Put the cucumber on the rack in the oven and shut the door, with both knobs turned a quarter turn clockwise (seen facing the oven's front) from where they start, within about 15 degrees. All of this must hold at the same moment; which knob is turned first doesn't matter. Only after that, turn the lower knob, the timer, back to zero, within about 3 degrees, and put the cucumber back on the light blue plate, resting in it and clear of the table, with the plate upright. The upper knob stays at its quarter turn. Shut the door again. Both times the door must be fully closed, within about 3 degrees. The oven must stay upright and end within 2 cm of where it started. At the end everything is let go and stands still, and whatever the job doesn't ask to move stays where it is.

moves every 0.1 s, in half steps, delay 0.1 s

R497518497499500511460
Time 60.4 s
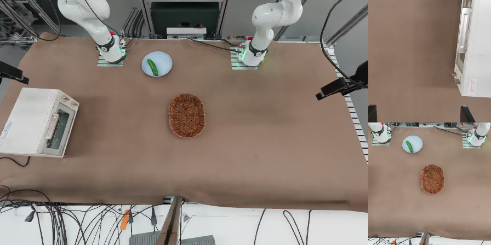C571 R356616323499599514400499501088e364570429

R494536494498500520460
R489562487499498534460
R489580485498500545467
R487590485496500552482
R487592485494500552491
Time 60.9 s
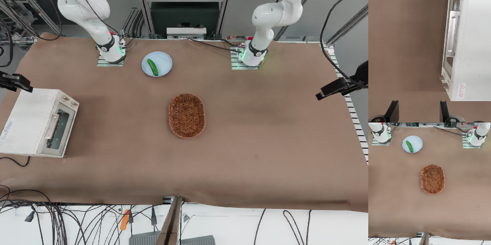C571 R354624320484598514401483499043e366570428

R483590487495498554500
R479588488495498554500
R478588486495498554500
R479590482492498553500
R478590478492498553500
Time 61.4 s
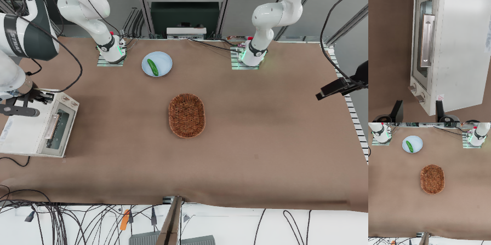C571 R352642318452587512413451498038e370571427

R477590476492498553500
R479588475495498554500
R480586473495498554500
R482586470493498555500
R482586470493498555500
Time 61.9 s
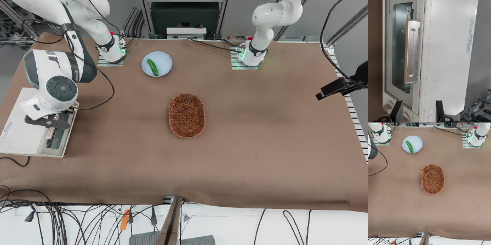C571 R349660315426566510433425498038e376576419

R480584473493498555500
R480576477495498554500
R483548480495500542500
R484536478496500537500
R487522475494500534500
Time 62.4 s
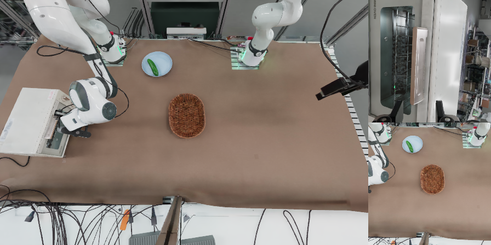C571 R347678312410542507458409497038e383586407

R487516473494500532500
R490516476493500530500
R493508479493500523500
R493504479494500521500
R494500481494500519500
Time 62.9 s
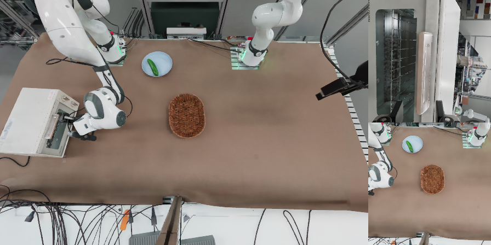C571 R346685311405529506471404498038e387594401

R494498481494500519500
R494500481494500519500
R494502483496500518500
R494502483496500518500
R494496483494500515500
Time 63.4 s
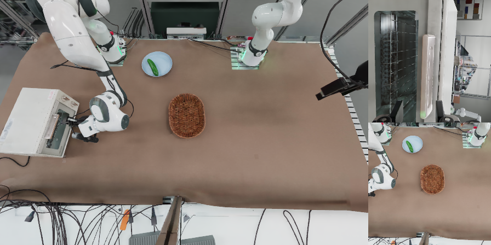C571 R345688310403523506477403498038e389599398

R497492484494500513500
R497486484495500510500
R497482486494498508500
R496482487494498508500
R496482489494498508500
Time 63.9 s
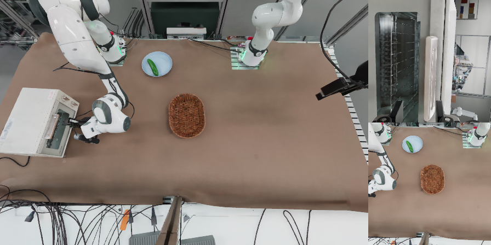C571 R345689309402520506480402499038e390601397

R497486492496500508500
R500492494
R501498496
hold
hold
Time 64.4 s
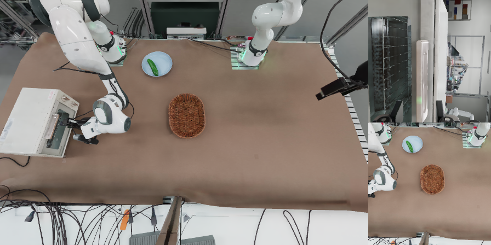C571 R345687308402517505483401501038e391602396

hold
hold
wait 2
R473510501
R443522500501500504500
R441526499
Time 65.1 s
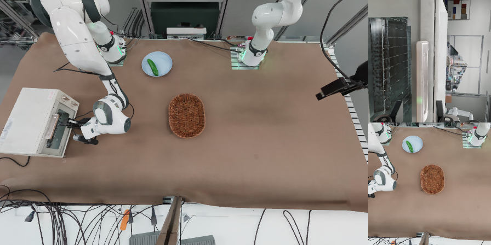C571 R343687308401516506484401501038e391603396

R424536500
R416540501500496500500
R427534501
R432526506
R442520509
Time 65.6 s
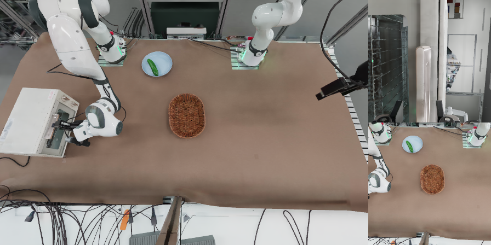C571 R330691307401511506489401501038e388605393

R463514508501496496462
R479512507500496494462
R492510507500496494462
R498512507499496492478
R498518507501496491484
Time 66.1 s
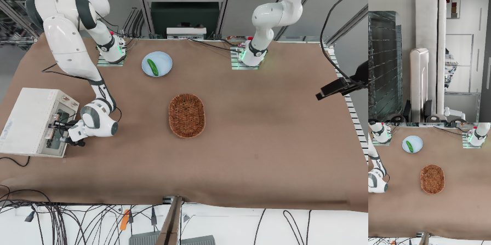C571 R324690307401510506491400501017e386605393

R498518507501496491484
R498518507501496491484
R498518507501496491490
R498518507501498491490
R498518507501498491490
R498518507501498491490
R506524506501498491490
R516530505501498491490
R531540504501498496490
R546550504502498499490
R565556504502498506490
R581562503501498510490
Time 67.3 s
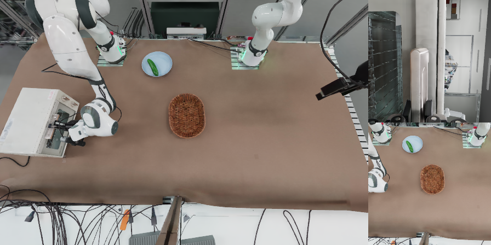C571 R325690307401509505491400501017e387605393

R596568502503500514490
R604572501503500514490
R606578501502502512490
R602582502501502508490
R591584501500504500481
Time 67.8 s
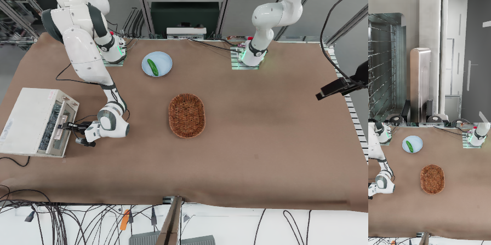C571 R336693306400495503505400499019e393614391

R581582503498504494481
R564574502498506488480
R550566504499506484490
R527540506497508472540
R510516505498508463540
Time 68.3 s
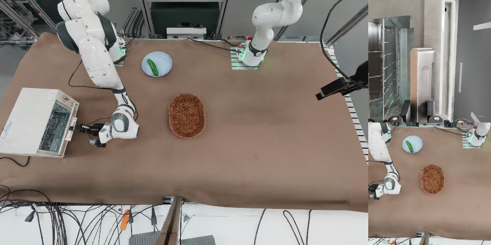C571 R345699306400491502509400499021e398622390

R500502506497508446540
R491478509498506437540
R484464520499508435540
R482460529503506434533
R486470534504504435520
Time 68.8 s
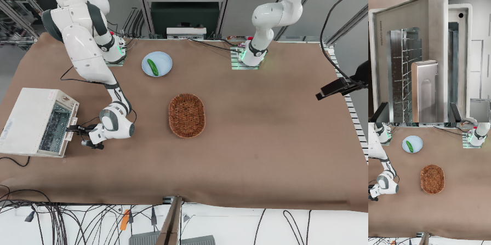C571 R344700302402519502481402503073e392611392

R489480537506502435508
R489490537506502437500
R488494534504502437500
R489500531504502437500
R491506528504500437500
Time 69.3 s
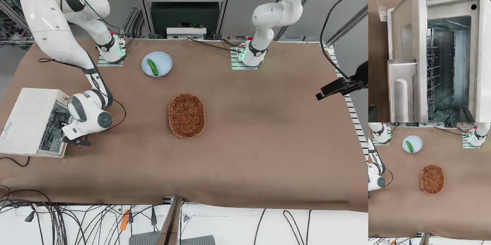C571 R340697304416555502445416504088e379592400

R508518525504498444493
R525528523506498448493
R556540522509494459481
R578548520513488468487
R573536516512488479488
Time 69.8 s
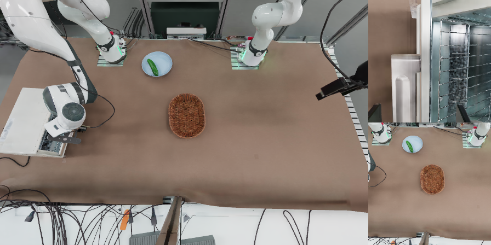C571 R341702305437578502422437503075e370586405

R575542515518480484489
R573548511524472484490
R573566511530464482490
R575580511534458480500
R565590510534456480500
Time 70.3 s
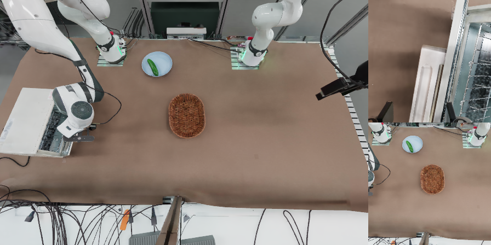C571 R352709307442582500419443484058e371587404

R556592511534456482500
R543582509531462485500
R534568508527468487500
R527528506522480489500
R527492504516488491500
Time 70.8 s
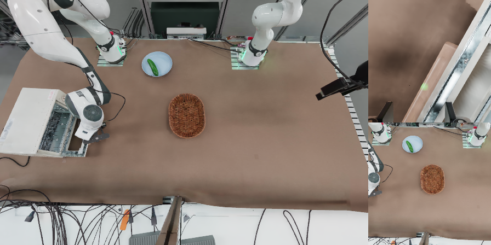C571 R359723309447585501424453456058e371591400

R535444511518496490500
R546406525520502489500
R553396546522504491500
R561402562520504491500
R557424570518504492500
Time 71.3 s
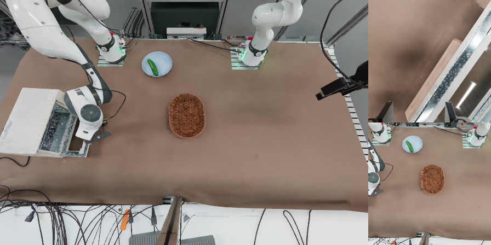C571 R366715311451587507423460451058e371589402

R559452582518504492500
R559474594518504492500
R561484602519504494500
R551484589517502494500
R552482588515504495500
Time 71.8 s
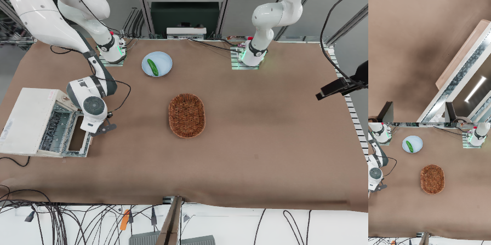C571 R376709323454588514421466449058e373584407

R555478589513506496500
R561476596513506496500
R551476584511506496500
R554476587513506496500
R554476592513508496500
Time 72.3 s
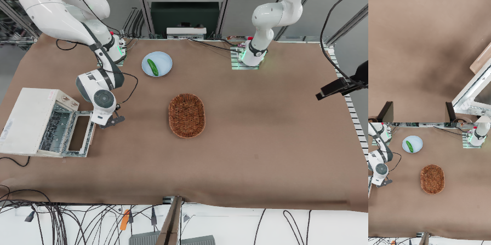C571 R386709335456588520420471448058e375581411

R559478596513508496500
R551478584511506496500
R552476586511506496500
R555476589513508496500
R559476596513508496500
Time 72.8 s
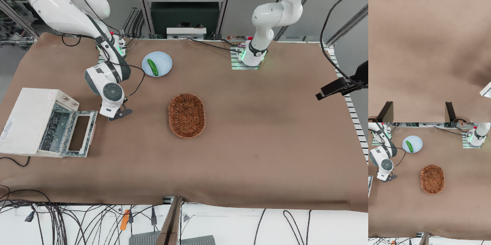C571 R395709347459587525418476448058e377578415

R551476584512506498500
R552476586512506498500
R555474589514506497500
R559474594513508496500
R549474583511506496500
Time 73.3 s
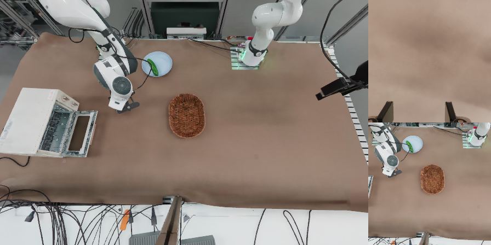C571 R405709360461586531416480449058e379576418

R549474585511506496500
R552474588513506496500
R559474594513506496500
R550474580512506498500
R551474582512506498500
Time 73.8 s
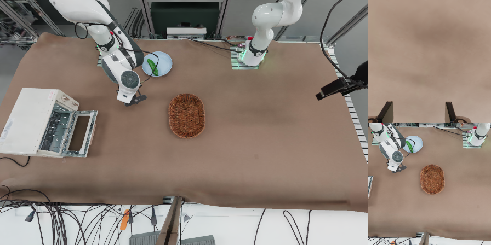C571 R415708373464585537415485450058e381575421

R552474586512506498500
R559474594513506496500
R549474583511506496500
R549474585511506496500
R552472586513506496500
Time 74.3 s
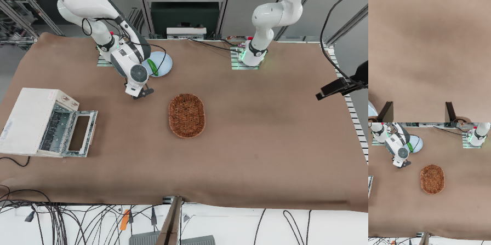C571 R424708385466584542413489451058e383574424

R558472590514506497500
R547474579512504498500
R551474582512504498500
R551474582513504496500
R551474582513506496500
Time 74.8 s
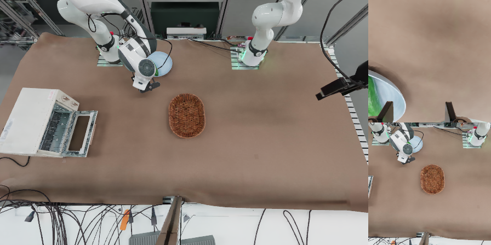C571 R433707397468582547412493452058e385574425

R546474575512506498500
R532476559510504499500
R528476552508504499500
R526476546508504497500
R525476544509504497500
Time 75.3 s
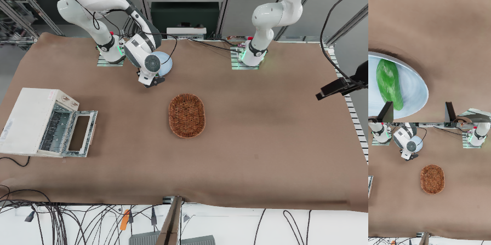C571 R440707406470581551412496453058e387574427

R523478543508504497500
R521478539508504497500
R521478537508504497500
R520478535508502497500
R520480535508502497500
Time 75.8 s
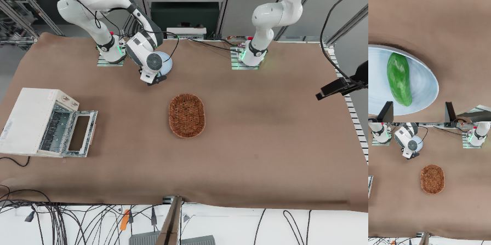C571 R443706410471580552411498454058e387574427

R520480534506502498500
R516480530506504500500
R513480525506504500500
R509482522506504498500
R509482520506502498500
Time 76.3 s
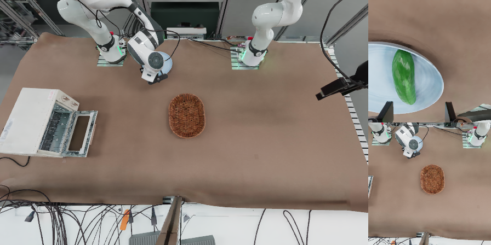C571 R444706412471580553411498454058e388574427

R509482520506502498500
R506482517
R504484511
R501486504
R500492500
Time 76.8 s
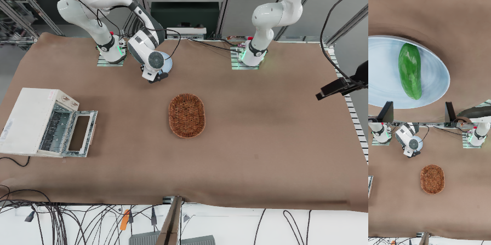C571 R445705415472579555411499455058e388573428

R499496498
hold
hold
hold
hold
R506526517
